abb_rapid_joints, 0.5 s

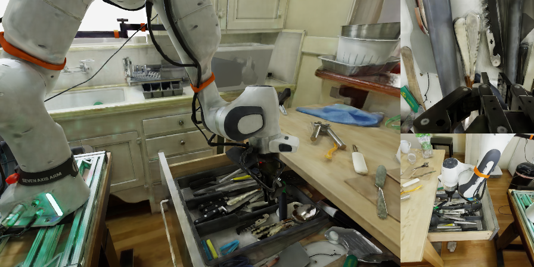R joints 1 37 -13 -119 -17 162 7, 595 -136 -102, 10 -23 -97, 0 97 -23, 19. Camera 269 -535 371, 23 86 -46, 97 -26 -1
MoveAbsJ [1.4,36.5,-12.6,-119.1,-17.5,162.3,6.9], vmax, fine, tool0;
g_MoveTo 18.7;

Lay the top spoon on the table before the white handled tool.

MoveAbsJ [-1.2,36.0,-12.4,-120.6,-17.8,164.5,4.9], vmax, fine, tool0;
g_MoveTo 19.4;
